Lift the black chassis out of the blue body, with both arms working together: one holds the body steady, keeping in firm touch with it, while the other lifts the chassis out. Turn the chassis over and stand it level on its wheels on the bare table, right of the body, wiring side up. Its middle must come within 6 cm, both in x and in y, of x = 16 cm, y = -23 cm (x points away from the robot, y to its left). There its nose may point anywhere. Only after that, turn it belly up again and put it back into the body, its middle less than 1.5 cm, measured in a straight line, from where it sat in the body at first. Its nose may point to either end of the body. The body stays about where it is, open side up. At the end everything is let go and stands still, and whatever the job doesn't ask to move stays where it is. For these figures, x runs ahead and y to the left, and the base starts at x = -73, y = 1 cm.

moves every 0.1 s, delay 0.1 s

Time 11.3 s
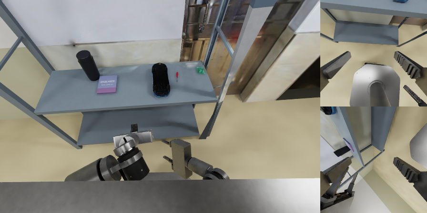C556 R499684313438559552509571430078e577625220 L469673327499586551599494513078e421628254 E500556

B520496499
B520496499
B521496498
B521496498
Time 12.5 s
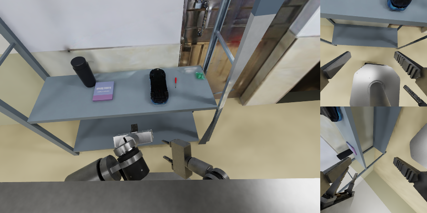C557 R500685311438559552509571430078e577626217 L470674326499586551599494513078e421629252 E500556

B520496498
B520496498
B520496498
B520496498
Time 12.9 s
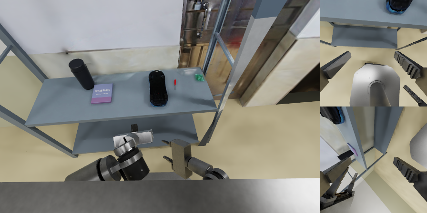C557 R502679310438559552509571430078e580621217 L473668325499586551599494513078e424623252 E500556

B520496498
B521496499
B521496498
B521496498
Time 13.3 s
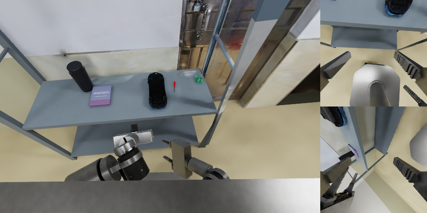C557 R504680308439559552509571430078e580622214 L474669323499586551599494512078e425625250 E500556

B520496498
B520497498
B520497499
B520497499
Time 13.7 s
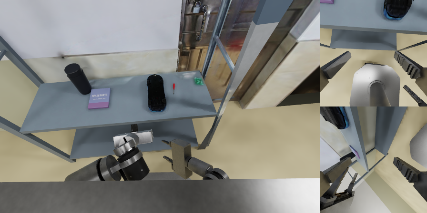C556 R505681312438559552509571430078e582623218 L475670327499586551599494513078e426625254 E500556

B520496498
B520496498
B520496498
B520496498
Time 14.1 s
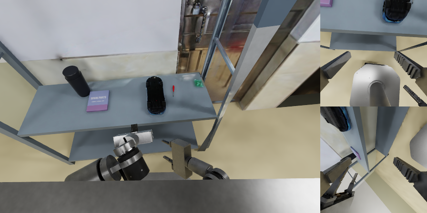C556 R502683311438559552509571430078e579624218 L472672325499586551599494513078e423627252 E500556

B520496498
B520496499
B520496499
B521496499
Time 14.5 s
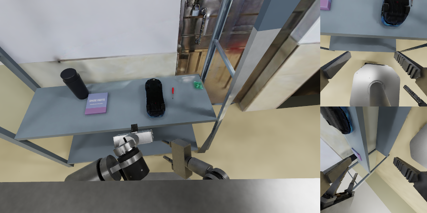C557 R502689308439559553508571430078e578630213 L473678323500586551599494511078e423633251 E500556

B521496498
B521496498
B520496498
B520496498
